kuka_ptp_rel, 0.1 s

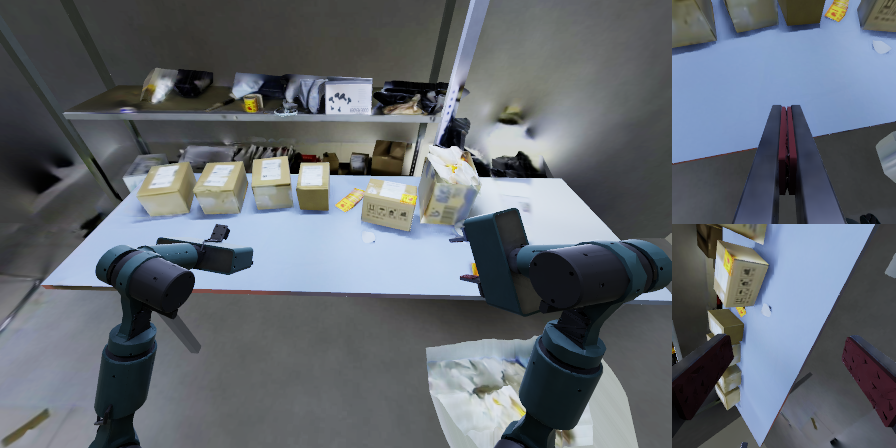R joints 143 -122 71 113 -26 -119 -97, 559 -242 249, 66 14 -74, -70 -25 -67, 67. L joints -113 -108 129 -126 26 100 -12, 624 232 197, 71 -16 -68, -21 -98 2, 0. Base. Camera 206 3 665, 73 0 -68, 1 -100 0

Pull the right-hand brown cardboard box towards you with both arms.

R: GRIP(65.5)
SET_base({forward 1.7, left 0.5, turn_left -0.02})
